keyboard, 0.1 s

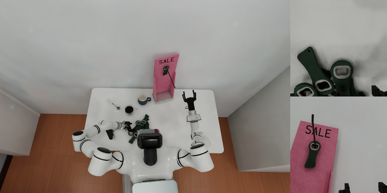R 313 1122 606, -14 -35 93, 98 -16 9, 62. L -126 1375 418, 49 85 21, -48 6 88, 57. Camera 1411, -1 89 46, 100 1 0

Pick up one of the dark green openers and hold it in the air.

L> d1 f1 x1
